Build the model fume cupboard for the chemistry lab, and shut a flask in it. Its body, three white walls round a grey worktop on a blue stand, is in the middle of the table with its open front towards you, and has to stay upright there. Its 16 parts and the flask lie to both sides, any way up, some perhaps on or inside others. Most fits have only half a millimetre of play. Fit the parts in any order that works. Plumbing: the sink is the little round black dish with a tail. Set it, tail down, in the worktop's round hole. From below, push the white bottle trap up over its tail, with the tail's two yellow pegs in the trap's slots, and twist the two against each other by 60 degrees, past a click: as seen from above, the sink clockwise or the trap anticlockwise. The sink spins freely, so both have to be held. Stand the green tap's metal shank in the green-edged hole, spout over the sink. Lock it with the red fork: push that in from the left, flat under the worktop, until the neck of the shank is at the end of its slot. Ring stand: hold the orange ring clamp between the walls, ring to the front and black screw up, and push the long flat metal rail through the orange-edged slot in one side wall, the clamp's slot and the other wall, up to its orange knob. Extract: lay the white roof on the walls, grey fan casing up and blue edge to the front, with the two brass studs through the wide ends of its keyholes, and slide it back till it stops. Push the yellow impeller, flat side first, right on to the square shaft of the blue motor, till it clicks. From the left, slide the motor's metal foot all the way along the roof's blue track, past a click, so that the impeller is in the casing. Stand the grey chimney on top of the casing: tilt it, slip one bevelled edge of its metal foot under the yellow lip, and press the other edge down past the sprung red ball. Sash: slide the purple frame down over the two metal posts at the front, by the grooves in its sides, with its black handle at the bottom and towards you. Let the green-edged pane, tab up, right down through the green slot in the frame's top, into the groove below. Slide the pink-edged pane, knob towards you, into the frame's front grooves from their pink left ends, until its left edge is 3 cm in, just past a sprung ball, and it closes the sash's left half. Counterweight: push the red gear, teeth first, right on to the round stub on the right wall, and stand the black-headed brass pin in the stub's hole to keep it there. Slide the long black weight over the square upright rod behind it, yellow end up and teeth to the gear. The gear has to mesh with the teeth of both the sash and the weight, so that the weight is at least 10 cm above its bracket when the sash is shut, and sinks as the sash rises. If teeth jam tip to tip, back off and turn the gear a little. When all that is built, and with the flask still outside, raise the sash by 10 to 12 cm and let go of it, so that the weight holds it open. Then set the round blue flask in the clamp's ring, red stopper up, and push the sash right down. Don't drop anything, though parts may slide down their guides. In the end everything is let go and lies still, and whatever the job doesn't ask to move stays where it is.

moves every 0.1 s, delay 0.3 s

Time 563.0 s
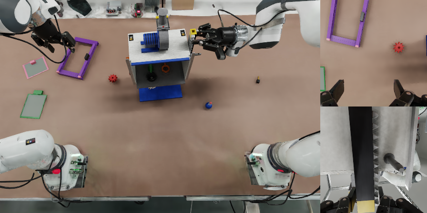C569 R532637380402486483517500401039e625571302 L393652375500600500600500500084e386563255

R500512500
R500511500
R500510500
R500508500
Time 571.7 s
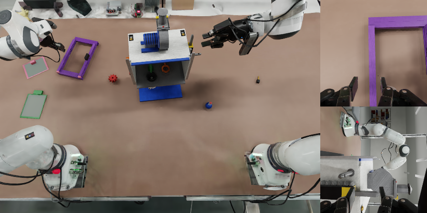C569 R543638378403512477488401496044e630567293 L344712427507596528597500474041e352582315

hold
hold
R502500500 L501500498
R502500500 L501500498
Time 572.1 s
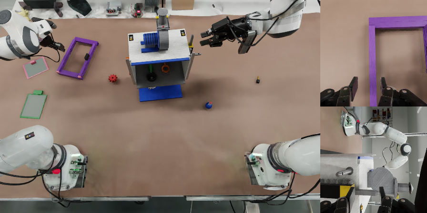C569 R542638379404514478486401496044e630567293 L344711427507596528597500474041e352582315

L501500498
L501500498
L501500498
L501500498
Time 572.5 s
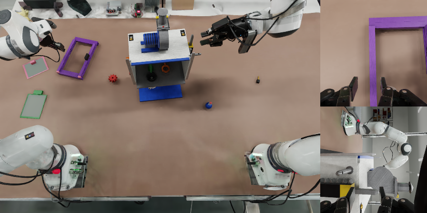C569 R542637379404515478486401496044e630567293 L344711427507596528597501474041e352582315

L500500498
hold
hold
hold
L501512502
